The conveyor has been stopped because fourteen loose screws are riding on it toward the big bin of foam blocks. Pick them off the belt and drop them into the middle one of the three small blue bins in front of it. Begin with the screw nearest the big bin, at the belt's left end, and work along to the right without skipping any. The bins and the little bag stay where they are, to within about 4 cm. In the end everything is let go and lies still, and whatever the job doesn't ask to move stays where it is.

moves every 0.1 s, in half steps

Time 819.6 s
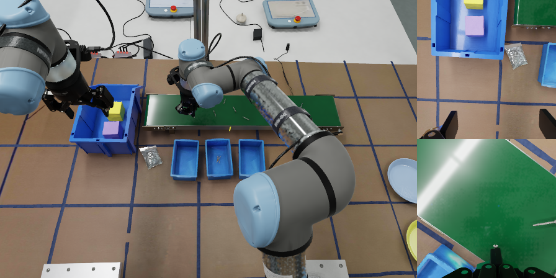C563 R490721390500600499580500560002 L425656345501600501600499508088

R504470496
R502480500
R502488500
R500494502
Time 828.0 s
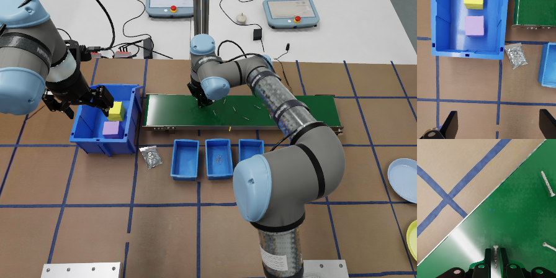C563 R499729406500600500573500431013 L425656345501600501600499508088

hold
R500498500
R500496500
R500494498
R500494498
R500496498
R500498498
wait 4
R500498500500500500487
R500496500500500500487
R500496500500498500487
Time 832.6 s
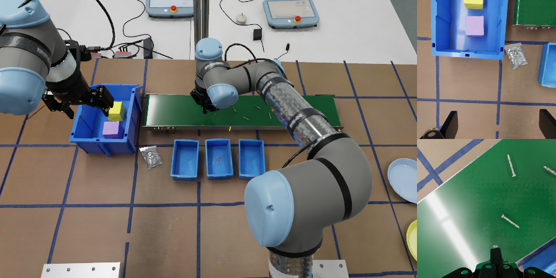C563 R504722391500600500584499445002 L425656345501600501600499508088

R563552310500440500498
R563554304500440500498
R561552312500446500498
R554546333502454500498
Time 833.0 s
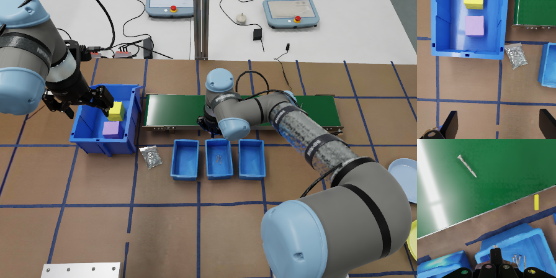C563 R511729368501600499594499467002 L425656345501600501600499508088

R541536371502464502498
R528524415502476502498
R517512450500486500498
R509504474500492500498
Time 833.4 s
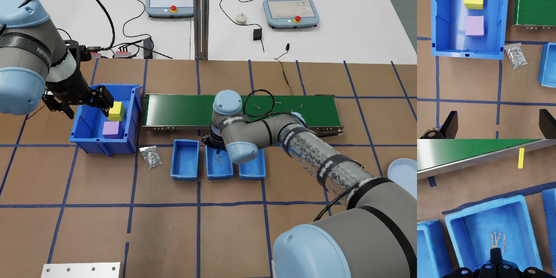C563 R515732355500600500598500479002 L425656345501600501600499508088

R504500488
R502498496
hold
hold
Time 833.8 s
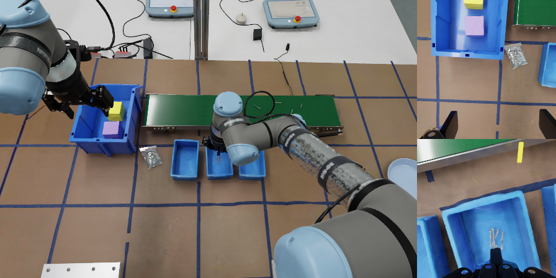C563 R516732354500600500598500480002 L425656345501600501600499508088

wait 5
R500510500
R500524500
R500536500
R500546498
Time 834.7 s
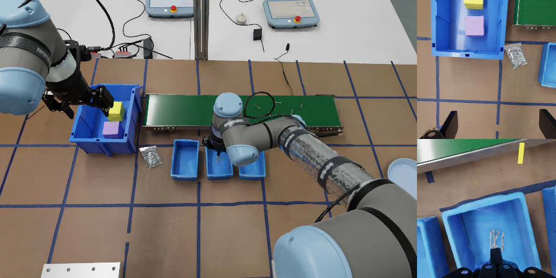C563 R516734355500600500598500480002 L425656345501600501600499508088

R500548498
R500540498500500500519
R500532498500500500519
R500480498500500500519
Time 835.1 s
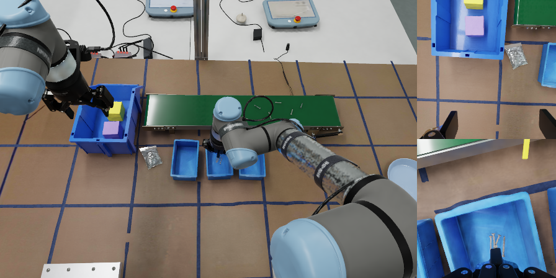C563 R516738355500600500598500480007 L425656345501600501600499508088

R500432498498500500519
R497392526498500500506
R495362556
R495388554
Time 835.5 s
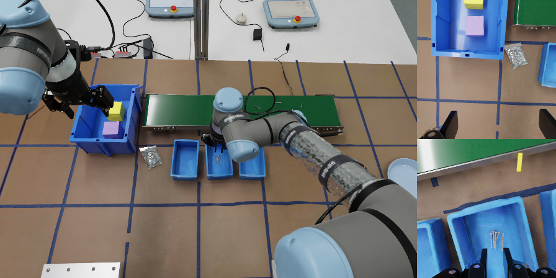C563 R515728357500600500598500480020 L425656345501600501600499508088

R497420542
R497454524
R500476512
R500490506
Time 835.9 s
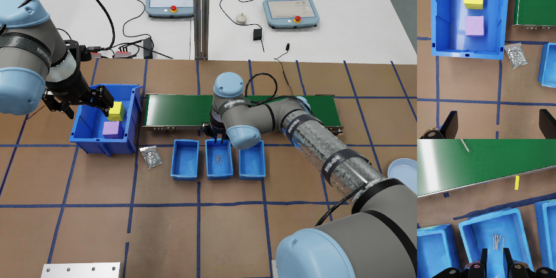C563 R515721361500600500598500480020 L425656345501600501600499508088

R500496502
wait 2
R498500510500496500500
R493502538500486500500
R490508576500470500500
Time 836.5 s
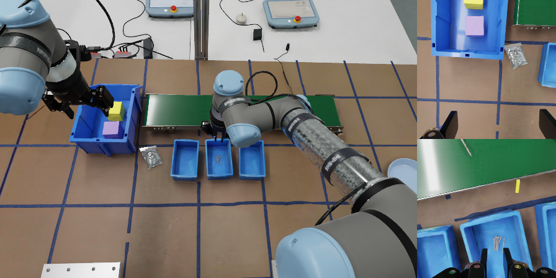C563 R515720363500600500598500482020 L425656345501600501600499508088

R487516618500452500500
R484526650500436500500
R485534670500426500500
R487540670498424500500
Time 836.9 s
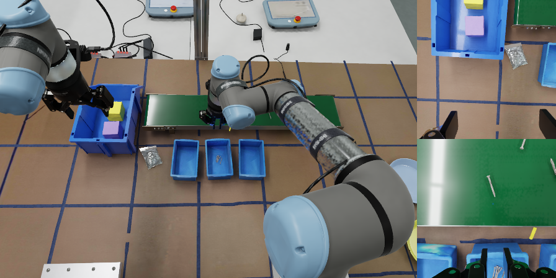C563 R513722379500600500600500506020 L425656345501600501600499508088

R490542652498430500500
R493538620498446500500
R496528578498464500500
R499520546500478500500
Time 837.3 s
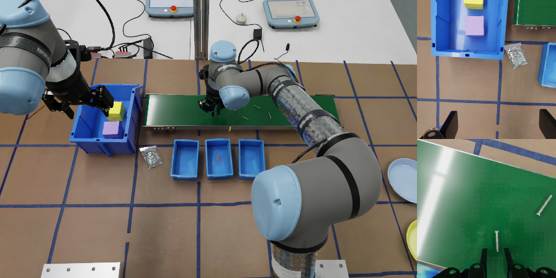C563 R512725395500600500595500530020 L425656345501600501600499508088

R499514524500488500500
R500510510
R500506504
R500506502
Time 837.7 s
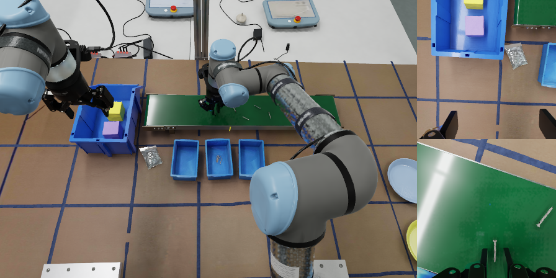C563 R512726397500600500594500533020 L425656345501600501600499508088

R500504502
R500504502
R500504502
R500504502
R500506500
R500506500
R500504500
hold
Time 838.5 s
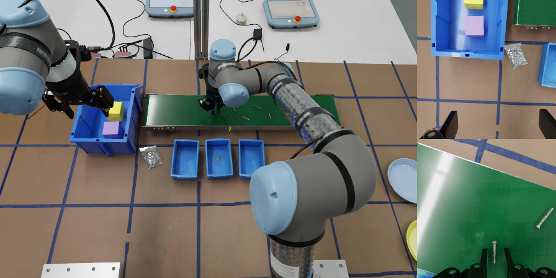C563 R512727397500600500594500533020 L425656345501600501600499508088

hold
R500504500500502500493
R500506500500502500493
R500508498500502500493
R500510500
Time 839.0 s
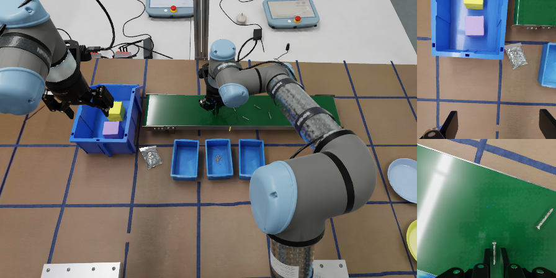C563 R512727397500600500594500533013 L425656345501600501600499508088

R500510498
R500510498
R500510498
R500512498
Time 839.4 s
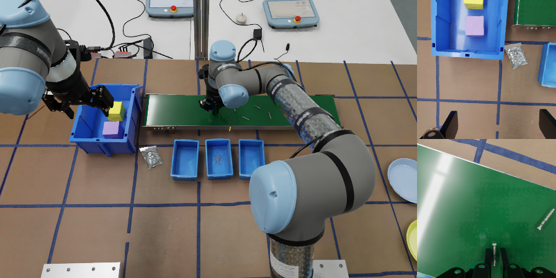C563 R512728397500600500594500533013 L425656345501600501600499508088

R500512498
R500512498
R500510498
R500508498
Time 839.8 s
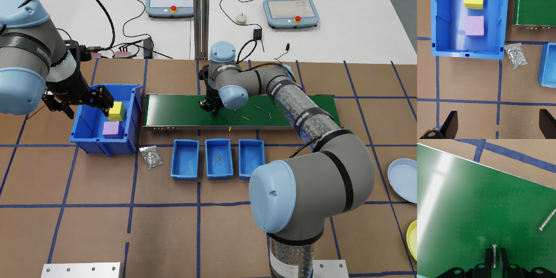C563 R512729397500600500594500533013 L425656345501600501600499508088

R500506498
R500504498
hold
hold
